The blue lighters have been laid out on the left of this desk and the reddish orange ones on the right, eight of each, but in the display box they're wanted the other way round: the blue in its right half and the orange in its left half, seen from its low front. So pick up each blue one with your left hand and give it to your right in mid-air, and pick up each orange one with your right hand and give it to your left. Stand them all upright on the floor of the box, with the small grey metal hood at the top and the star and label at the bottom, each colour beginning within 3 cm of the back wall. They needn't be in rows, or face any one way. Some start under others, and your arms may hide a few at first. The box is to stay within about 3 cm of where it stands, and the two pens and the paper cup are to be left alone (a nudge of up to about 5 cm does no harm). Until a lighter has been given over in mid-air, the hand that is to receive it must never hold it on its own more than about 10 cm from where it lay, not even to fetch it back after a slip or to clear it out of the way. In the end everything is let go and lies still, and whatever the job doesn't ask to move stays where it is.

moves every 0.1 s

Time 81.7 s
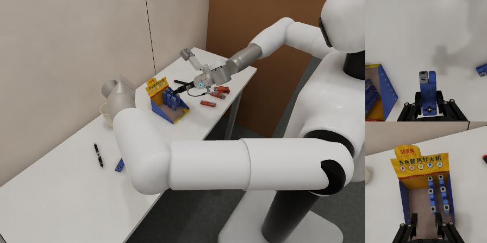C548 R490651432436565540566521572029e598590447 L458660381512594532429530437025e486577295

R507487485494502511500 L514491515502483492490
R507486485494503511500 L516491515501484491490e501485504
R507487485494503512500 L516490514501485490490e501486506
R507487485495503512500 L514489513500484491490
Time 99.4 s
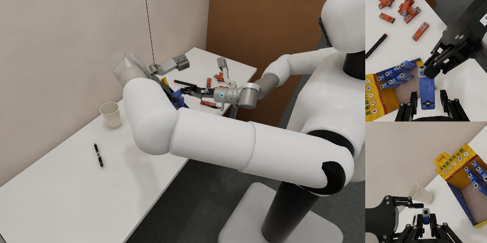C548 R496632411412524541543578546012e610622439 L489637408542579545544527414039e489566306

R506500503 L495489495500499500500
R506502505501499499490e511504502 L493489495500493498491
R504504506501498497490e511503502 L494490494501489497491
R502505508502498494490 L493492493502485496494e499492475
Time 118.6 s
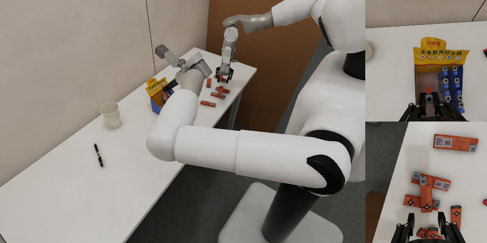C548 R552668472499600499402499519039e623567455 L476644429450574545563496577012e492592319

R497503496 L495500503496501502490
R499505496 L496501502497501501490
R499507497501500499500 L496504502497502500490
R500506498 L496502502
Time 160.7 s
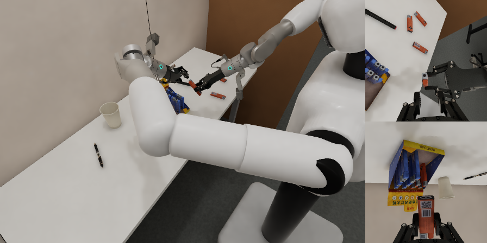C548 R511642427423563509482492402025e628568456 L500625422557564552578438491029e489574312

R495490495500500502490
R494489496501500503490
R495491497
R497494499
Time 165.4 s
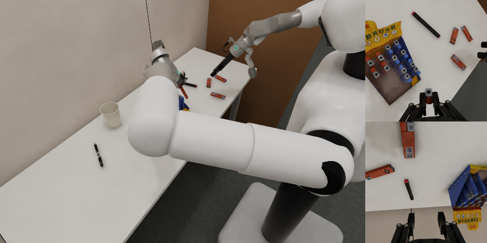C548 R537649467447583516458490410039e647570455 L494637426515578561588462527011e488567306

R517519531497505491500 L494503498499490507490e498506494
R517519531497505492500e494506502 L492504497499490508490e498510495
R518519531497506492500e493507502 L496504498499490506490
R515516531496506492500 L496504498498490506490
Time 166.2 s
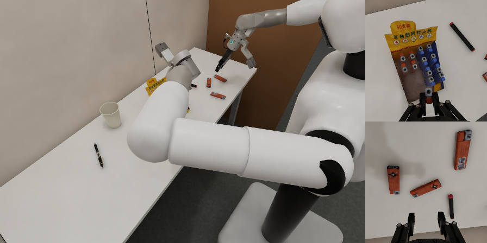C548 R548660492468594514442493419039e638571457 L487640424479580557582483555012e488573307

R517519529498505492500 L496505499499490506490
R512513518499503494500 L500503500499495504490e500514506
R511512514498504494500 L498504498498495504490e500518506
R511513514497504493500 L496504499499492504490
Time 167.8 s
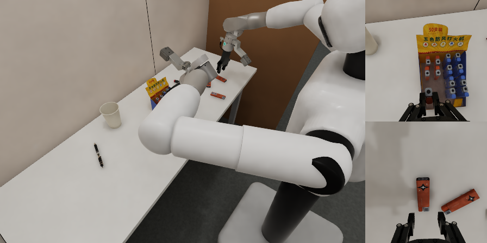C548 R554672504489599510431499428039e619575456 L481644422450575543565500576012e490582316

R505503500
R505503501
R505503501
R503502500
R502502500
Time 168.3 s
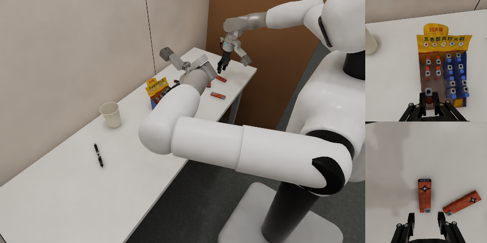C548 R555672504490599510431500428039e619575456 L481645422450575543565500576012e490582316

hold
hold
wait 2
R500507500 L496506503
R500513500 L492513506
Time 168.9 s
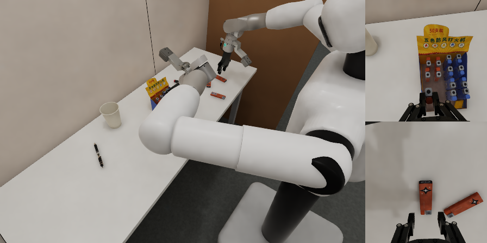C548 R555674504490599510431500428039e618576456 L480646423450575543565500576012e490583317

R500521500 L490522508
R499525500 L489527509
R500523499 L492530506
R500518499 L494531503
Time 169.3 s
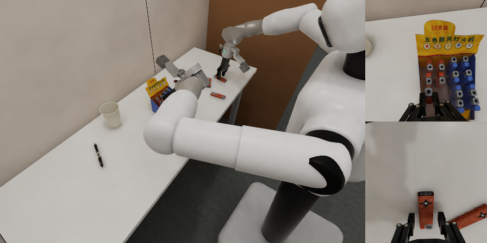C548 R555683504490599510431500428039e616580455 L476656426450575543565500576012e491587320

R500512500 L497530502
R500508500 L498529501
R500504501500501500461 L500521501
R499501500500501500461 L500514500
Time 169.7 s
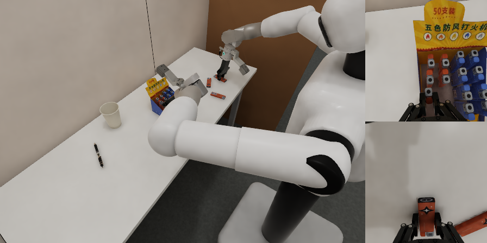C548 R555686504490599510430500429025e615582455 L475666427450575543565500576012e493591322

R499500500500500500474 L500507501
R499500500500500500476 L500505500
R499500500500500500476 L500503500
R499500499500500500476 L500502500
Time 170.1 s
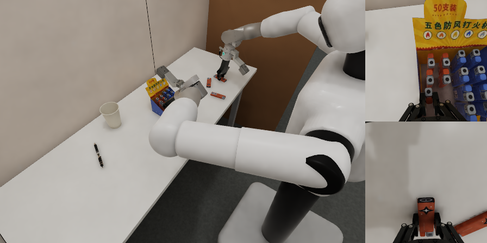C548 R555686504490599510430500429024e615582455 L475667427449575543565500576012e493592322

R499491499 L501502500
R499483500 L501502500
R496474498501499502490 L501502499500500500514
R494470494 L501502499500500500507
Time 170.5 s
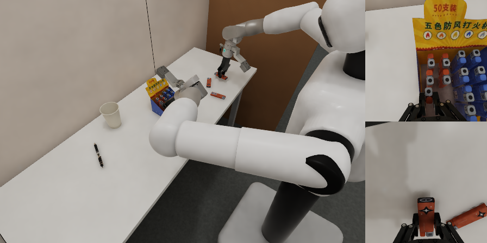C548 R555679503491599510430501428024e618578455 L475668427449575543565500576016e493592322

R488472485501498504490 L501501499500500500505
R483476479502497506490
R481481474503495508490 L500492500
R481483473503495510490 L500485499
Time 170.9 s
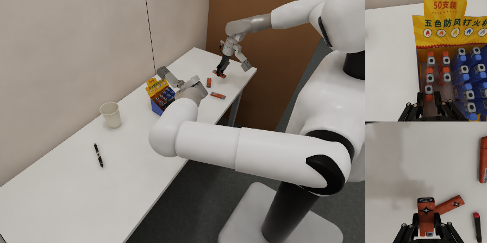C548 R550672495483598513434498425024e625573456 L475667426449575543565500576019e493592322

R481485472503494510490 L501480500
R481486472503494510490 L501479500
R480486471503494510490 L503479500501502499511
R481486472503495509490 L504479500501504497511
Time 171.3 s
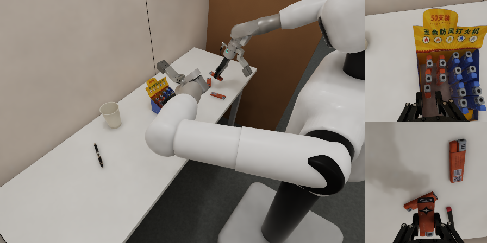C548 R544668484469594516440494420024e633571457 L477660426451576544566499575025e491588319

R481486472503495510490 L505479500501508495507
R481486472504494510490 L506479500502510493500
R482487472503494509490 L506479499503512492500e493498474
R481486471503494510490 L507480499503513491500e494500474
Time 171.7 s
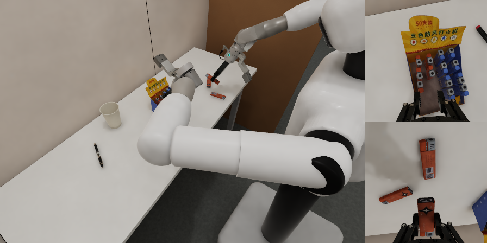C548 R537664473457588517448491415024e637571457 L480652426468579552577490563029e489585311

R482486472504495510490e510507500 L508482498503513489500
R482486472503495509490e508508500 L508482498503514489500
R482487471502494510490 L506480498503514490500
R482487472503494510490 L506480498503514491500
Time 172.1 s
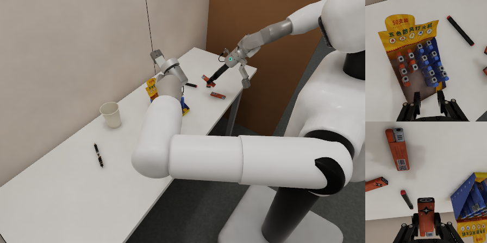C548 R531660462444581518456489411024e640573457 L486646425494580559586474544029e487583304

R483487471503495509490 L506481498503514490500e499501491
R483486471503495509490 L506482498503513490500e500502495
R483485471503494509490 L507483499503513490500
R483485472504494509490 L508483498503514490500
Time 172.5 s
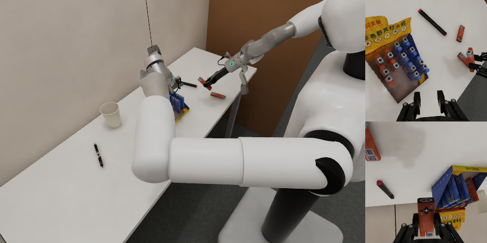C548 R524655451433572517464489407024e640574457 L490639424519577561589460523029e487583303

R483484473504494510490 L507482499503513490500
R484483472503494509490 L508482500502513490500
R484482473503495509490 L508482500502513490500
R483480473503495510490e495507501 L508482500503513490500e503484518
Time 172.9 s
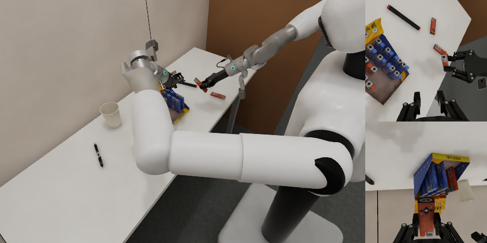C548 R518649441423562516472490404024e638575457 L495632423544569557584445503029e487581307

R485481474503494509490e495507501 L508484499502511492500e503481516
R487483477502495508490 L505488498500508496500
R490486484502497506490 L503491500501505498500
R491488487501498504490 L503493500
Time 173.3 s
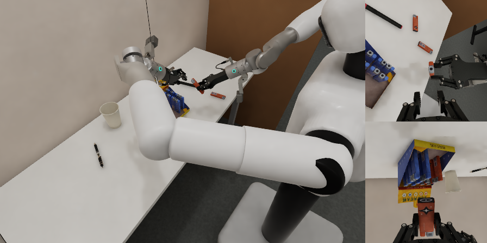C548 R514644433417555513479491403024e636576457 L498628422554565553580440493029e488576312

R491488488501498503490 L503494500500501499500e501488502
R492489489501498503490 L504493500e502486503
R493490491501499503490 L500497499500501501500
R494490493 L501497499
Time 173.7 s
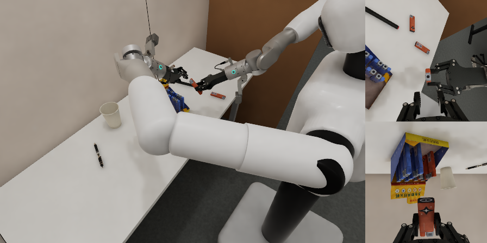C548 R512642429416553512481492402024e633576457 L499626422556565552579439492029e489573312

R495492494 L502498500
R495493495500499502490 Le502490503
R495492495500499503490 Le502489504
R495491494
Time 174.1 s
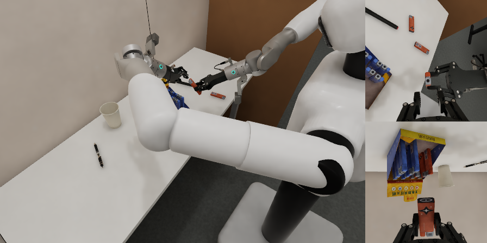C548 R511640427415551512482492402024e632576457 L499625422555565553579439492029e489571312

R495492494
R496493497
R497494499
R497495500
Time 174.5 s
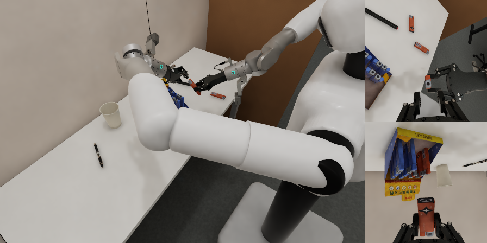C548 R511640426415551511482491402024e631576457 L499625422555565552579439492029e489570312

R497495500
R497495500
R498496500
R499498500
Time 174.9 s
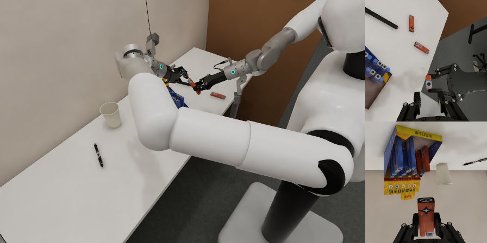C548 R510639426415551511482491402024e631576457 L499625422555565552579439492029e489570312

hold
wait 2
L503503503500501499500
L507507506
L510512508
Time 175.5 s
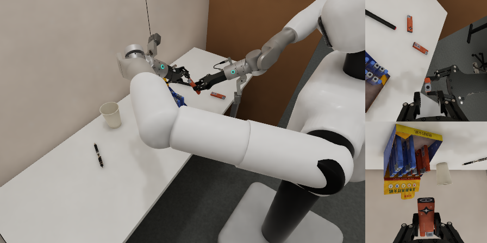C548 R510639426414550511482491402024e631576457 L501627424556564552578439491029e489571314

L511514509
L512511509e503500511
L509510508e503498510
L504508504
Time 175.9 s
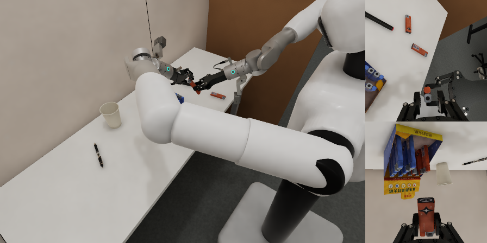C548 R510639426414550511482491402024e631576457 L505631427557564552578438491029e490571317

L502505502
L500504501499500500471
L501503501499500500471
L500502500499500500483
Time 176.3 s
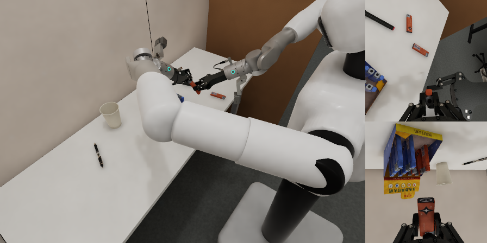C548 R510638426414550511482491402025e631576457 L506632428556564552578439491011e491572318

L500501500500500500489
L500501500500500500489
L500501499500500500489
R500500500501499500516
R501500500501499500516
R508495500500500500513 Le502493503
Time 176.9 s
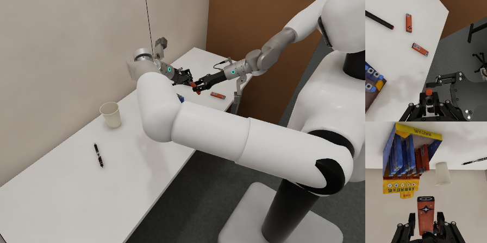C548 R510638425414550511483492402038e632576457 L506632428557564552578438491011e491572318

R516492499 Le502492503
R523494504500501499500 L496499500
R527498509500501497500 L494497502
R526508516499501493500 L491499503500498501490
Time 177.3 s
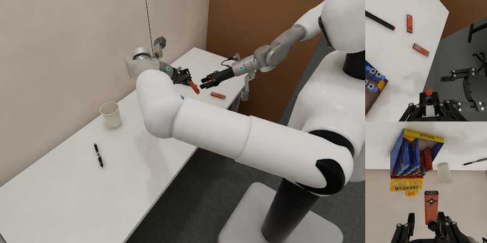C548 R519636428416553511481492402039e641575457 L504632428556565552579439491012e491570319

R522514520498502491500 L490503502499496502490
R518518525497503489500 L491504500499493504490
R516520525497504487500 L491504500499490506490
R515520527497504486500 L493503500499488508490
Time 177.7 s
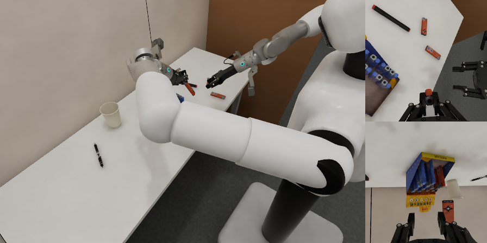C548 R527643436427567511476490403039e646574456 L500634429544570556584445503012e490569315

R515520526497504485500 L494503500498487509490
R514519526497504486500 L495503499498486510490
R514519525497503486500e495502501 L494503500498485510490
R515520525497503485500e492503501 L494505499498485510490
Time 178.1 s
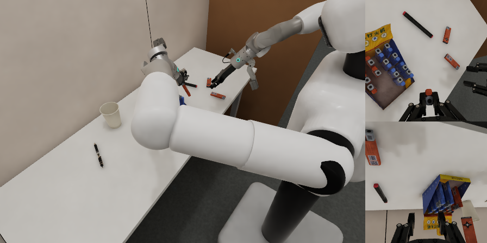C548 R533652446443582510470491405039e644573456 L496636429520577561588459523012e489566309

R513518525497504486500 L494507498498486510490
R513518525497504486500 L494508497497485510490e499505497
R514518526497504486500 L494507498497485510490e498511501
R515520526497504486500 L498507499498485508490
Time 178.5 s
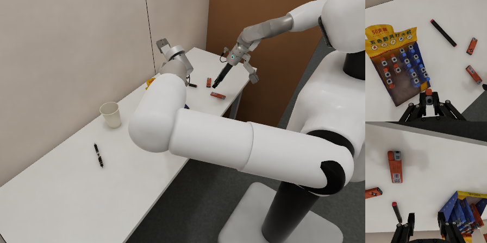C548 R538658455461592508463493407039e638572457 L492638429493580560586475544012e489568309

R515521525497504486500 L498509499498486509490
R510515516498502491500 L501507499498492505490e500513507
R509514513498502490500 L499509497498492505490e499520508
R511515513497503488500 L495509498498488506490
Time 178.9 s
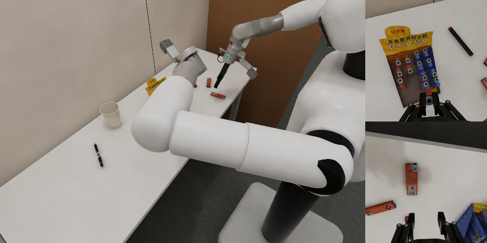C548 R542664461476597505459494409039e631572457 L490639429474579556580485558012e489573312

R508513512499502491500 L501509499498491504490
R508512510499502491500 L501507499498492505490e503516513
R508512507498502489500 L496509497497490506490e503520514
R507511508499502490500 L502510499498491504490
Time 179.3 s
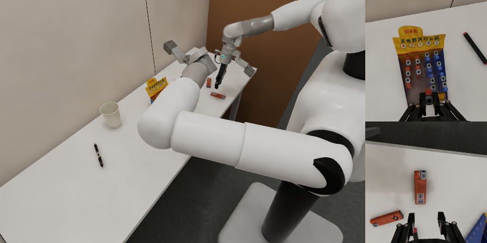C548 R544668464488599502456497410039e623572456 L488641428460577550573494568012e490578318

R505510506499502492500 L499508500499493504490
R505510504499502493500 L497509499498494504490
R505510503499502493500e480494495 L496510497498493503490
R505510503499501494500e482493495 L496510497498495502490e503508508
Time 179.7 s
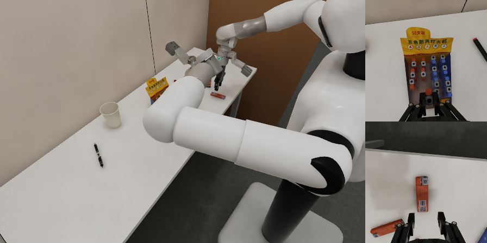C548 R545671464497600500453498412039e616571455 L487642429451575545567498574012e492580322

R504508505501500496500 L496510497498496502490e503508506
R503506504 L498509498
R503504502 L501505499
R503502502 L500504498
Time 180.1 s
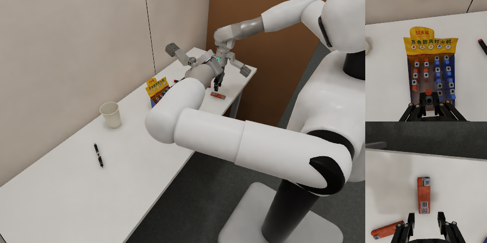C548 R545672465499600500453500412039e614571454 L486644429449574544565500576012e492582323

R503502502 L500504498
R504502502 L500504498
R503502501 L500504498
L501502499
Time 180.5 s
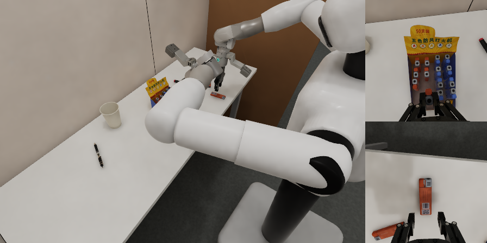C548 R545673465500600501453500411039e614571454 L486644428449575543565500576012e492582324

hold
hold
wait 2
R500507500 L496507503
R500513500 L492514507
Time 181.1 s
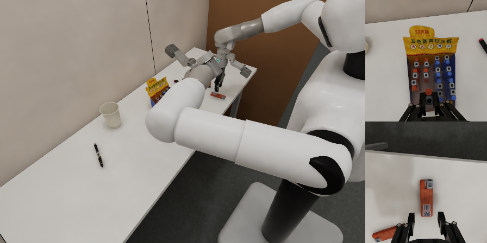C548 R546675466500600501453501412039e613572454 L485646429449575543565500576012e493582324

R499520499 L489523508
R498523498499501500500 L489527508
R498520497 L492532505
R497516498 L494533503
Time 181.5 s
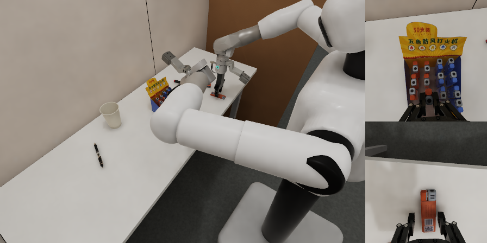C548 R547683466501600500453501412039e611576454 L481656433449574543565500576012e494587327

R496510498e493501498 L497532501
R495505498e493499498 L498530500e504520502
R498502502501500500461 L499522500e503517501
R499500502501500500461 L501516499
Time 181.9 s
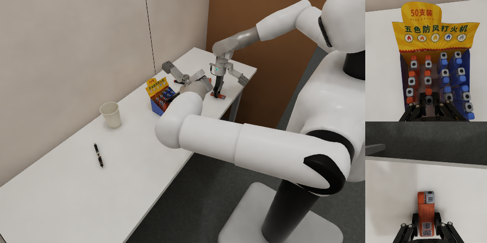C548 R545686465500600500452500412025e610577453 L480666433449575543565500576012e496593328

R500500500500499500474 L500508500
R500500500500500500476 L500506500
R500500500500500500476 L500504500
R500500500500500500476 L500503500
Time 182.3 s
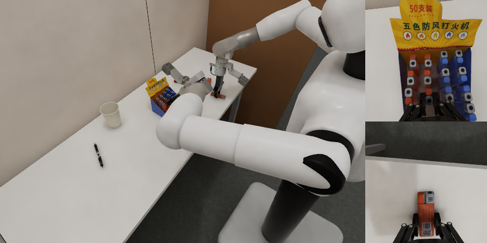C548 R545686465500600500453500412024e610577453 L480668433449575543565500576012e496594328

R500491500
R500483500
R496473499499503500490 L501501499500500500514
R494469497497505500490 L501501499500500500507
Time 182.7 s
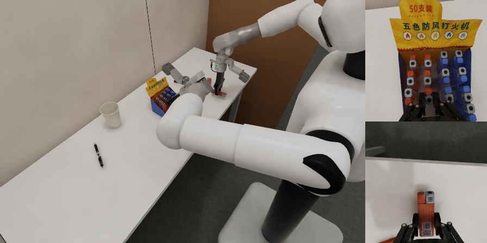C548 R545679464501600498450499413024e610573453 L480668433449575543565500576016e496594328

R488469493495510501490 L500501499500500500505
R484472490492514501490
R482475489492515500490 L500492499
R481477489492517500490 L501483498
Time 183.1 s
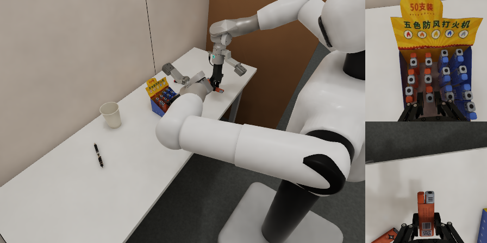C548 R539668458499599485433488427025e608568451 L480667432449575542564500576019e496593328

R480478488492517500490e493498497 L504472499503500499511
R481479488491516500490e496503499 L505467498505499499511
R476479483490517502490 L510468495512497498507
R476479483491517501490 L515471493518496496500
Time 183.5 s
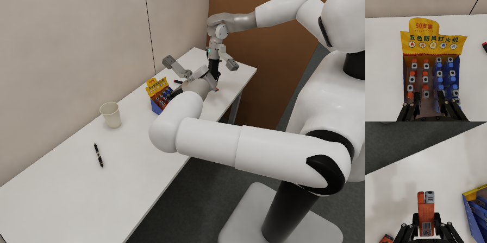C548 R532661452494596472417480448025e605568450 L483654431449570550562489578029e493591322

R477478483491516501490 L520477488518495495500
R478480484491516501490 L522479488518495495500
R478480484490517501490 L524481487519496495500
R477479482490517501490 L524482486519496495500
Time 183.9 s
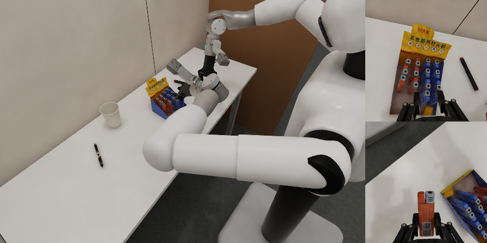C548 R524654445486591461407474474025e604567450 L491645426449557564554464576029e490594312

R476478482490516501490 L525483486518496495500
R476479481490516501490 L525483486518495495500
R476479481490517501490 L525484485518495495500
R476479479490516502490 L526486485517496495500e502508496
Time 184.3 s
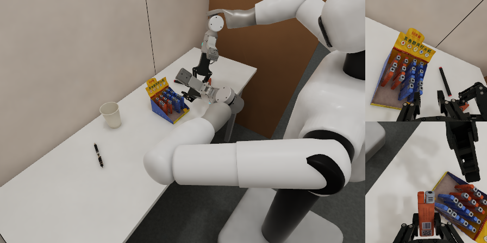C548 R515647437475585454404473503025e605566450 L500637421446541574546440566029e491600308

R476478480490515502490 L525486485517496494500e503511499
R477478480491515501490 L525486486518496495500
R483484486494510501490 L519493490512497496500
R490489491497504502490 L513499494505499497500e508523495
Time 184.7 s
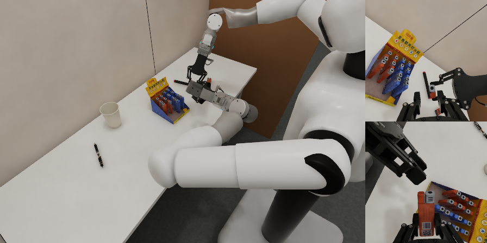C548 R508642431466580450406474522025e605565450 L508632416444528578539426554029e492604308

R492491495498502502490 L507497497505499498500e509526490
R492490494498502501490 L505499496505498497500
R493491496 L504499497503498498500
R495493496 L503498499e506513495
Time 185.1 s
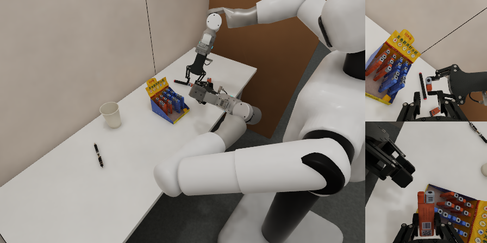C548 R507640430465579450407475525025e605565450 L510631415443525578536422551029e495611306

R496494498 L501498500e505511494
R496494498
R497494498
R497495498
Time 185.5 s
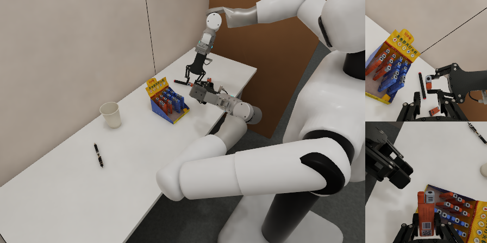C548 R506640430465579450407474525025e605565450 L510631415443525578536422551029e496613305

R498497498
R499498499
hold
hold
